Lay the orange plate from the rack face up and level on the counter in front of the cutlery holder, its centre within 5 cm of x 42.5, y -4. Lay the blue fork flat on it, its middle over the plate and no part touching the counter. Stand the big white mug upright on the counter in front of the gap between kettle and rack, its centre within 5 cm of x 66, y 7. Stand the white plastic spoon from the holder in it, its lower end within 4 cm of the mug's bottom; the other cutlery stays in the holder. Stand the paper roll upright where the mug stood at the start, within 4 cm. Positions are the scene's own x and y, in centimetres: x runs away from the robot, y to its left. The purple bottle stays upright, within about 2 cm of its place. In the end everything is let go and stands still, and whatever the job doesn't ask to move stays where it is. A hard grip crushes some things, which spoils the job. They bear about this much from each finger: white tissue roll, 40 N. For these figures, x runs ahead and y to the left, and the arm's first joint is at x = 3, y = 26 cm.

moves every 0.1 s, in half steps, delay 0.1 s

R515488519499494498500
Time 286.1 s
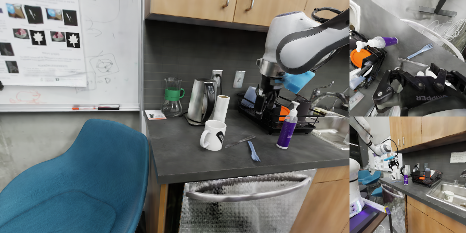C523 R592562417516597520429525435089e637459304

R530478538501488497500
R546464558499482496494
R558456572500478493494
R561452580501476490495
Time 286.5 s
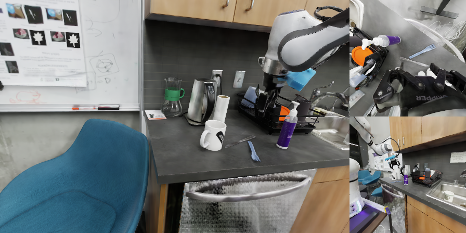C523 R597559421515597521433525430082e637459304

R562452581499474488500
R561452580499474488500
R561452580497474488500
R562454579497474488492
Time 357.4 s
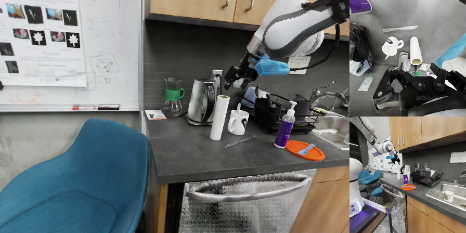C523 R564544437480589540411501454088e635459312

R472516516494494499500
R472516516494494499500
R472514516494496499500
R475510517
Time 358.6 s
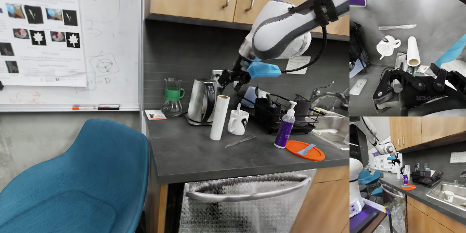C523 R559548439480591537413500451088e631460317

R502498496
R502498496
R502498496
R502498496
R502498496
R502498496
R502498496
R501514502
R498532508
R497548514501500502494
R495558521501498502494
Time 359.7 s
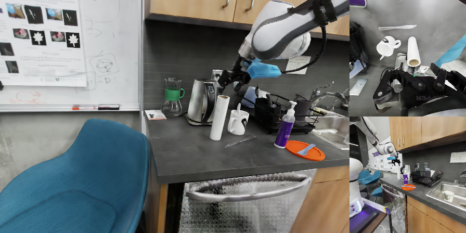C523 R559550439480591536413500451087e630460318

R492558524
R491548523
R490538521
R491532518
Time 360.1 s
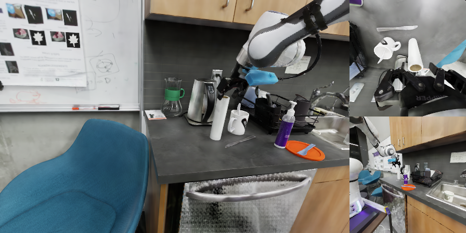C523 R559556441480592535413500450082e628461321

R491528518
R491526518
R492526520
R493526519
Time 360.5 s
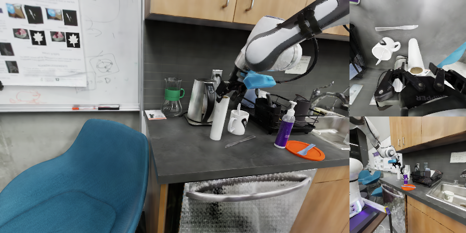C523 R558559442480592535413500450082e626461323

R492520517504502502486
R493514514504502502486
R493510514504500502477
R493508514504500502487
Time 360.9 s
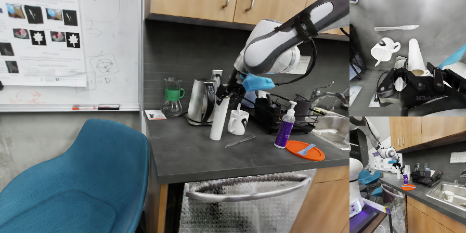C523 R558561442480592534413500450069e626461324

R493506514504500502481
R493506514506502501489
R493506512504500502485
R496506508503500501490
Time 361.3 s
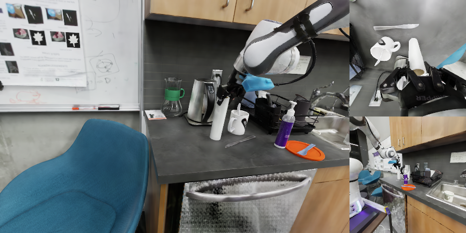C523 R558561443479591535413499450052e625461325

R499506506503500501491
R499506503500500500491
R500506500
R502506499
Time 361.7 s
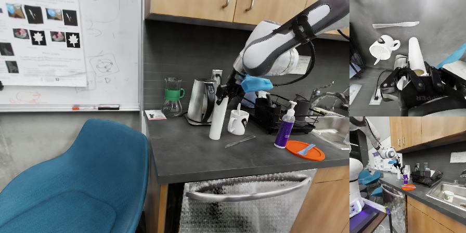C523 R557561444478590537413500450050e625462325

R502506499
R502506499
R502506499
R502506499
R502506499
R502506499
R502506499
R502506499
R502506499
R500486493
R498466489
R489464462
R478462435
R478460428
R481466419
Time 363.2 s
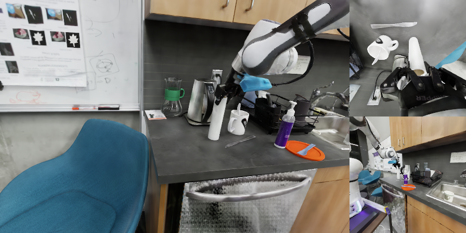C523 R554560440478591536414499449050e625461324

R491470419
R499474426
R503474436
R505474443
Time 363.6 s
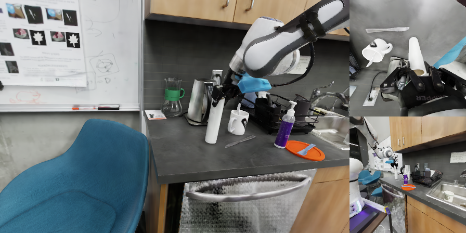C523 R550560433478591535414499449050e627461321

R506476452
R507476457
R505476461
R505476461
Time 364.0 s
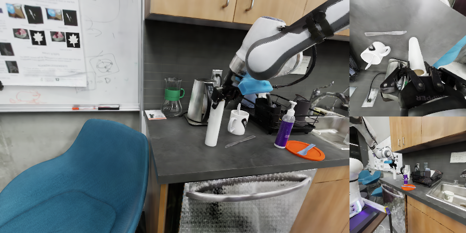C523 R549561429478591534414498449050e628460319

R503478462
R504478463
R506478469
R508478473
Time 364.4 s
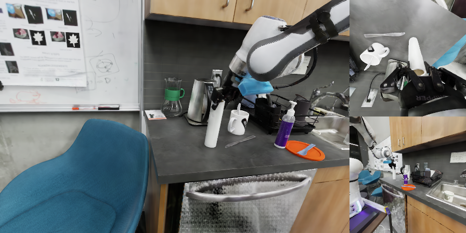C523 R549561426478591534414499449050e629460317

R509478477
R510478479
R508478480
R509478482
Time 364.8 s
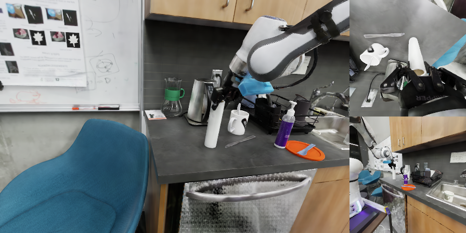C523 R549561425478591534414499449050e629460317

R508478483
R509480489
R508486494
R507494500
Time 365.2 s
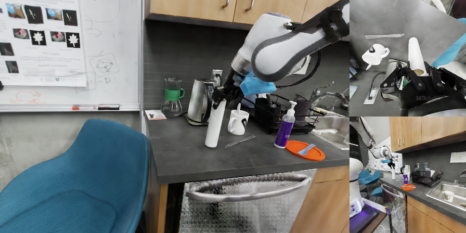C523 R549558423478591536413499450050e631459314

R505500504
R502504506
R499504506
R498504504
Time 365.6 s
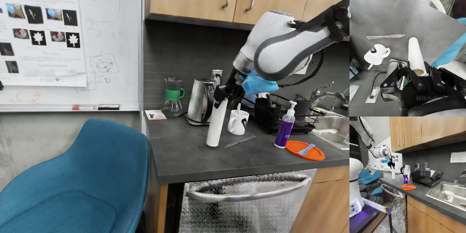C523 R550558422478591536413499450050e632459313

R496502505
R496502505
R496502505
R496502505
R496502505
R497500507
R496498505
